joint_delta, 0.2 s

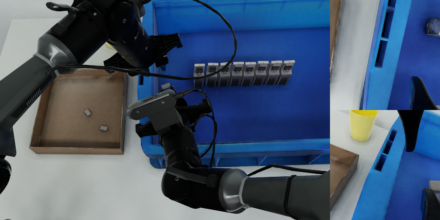R joints 74 108 -58 87 -56 -67, 293 36 162, 93 15 -34, 25 -93 27, 15. L joints -33 101 -92 -4 66 -47, 339 64 192, 24 -20 -95, 22 -94 25, 27. Camera -19 -1 715, 45 7 -89, 3 -100 -6

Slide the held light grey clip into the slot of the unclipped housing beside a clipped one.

R462458561492529556497 L559492539488511526499
